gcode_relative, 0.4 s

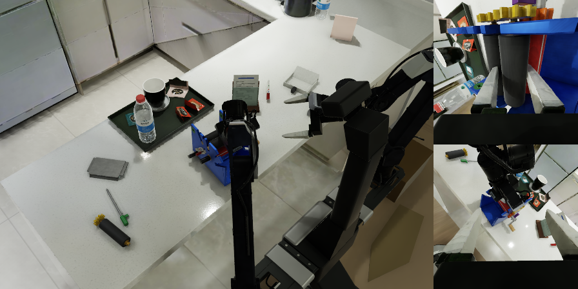R 246 -93 283, 76 55 -33, 65 -65 40, 98. L 422 -4 120, 54 -26 -80, -80 11 -58, 42. Camera -235 649 1148, 48 -45 -75, -69 -73 0

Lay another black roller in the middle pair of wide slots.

T1 G91 G1 X0.0 Y0.0 Z0.0 A0.0 B0.0 C0.0 S99.0
T2 G91 G1 X-1.0 Y-0.4 Z3.0 A0.0 B0.0 C0.0 S57.2
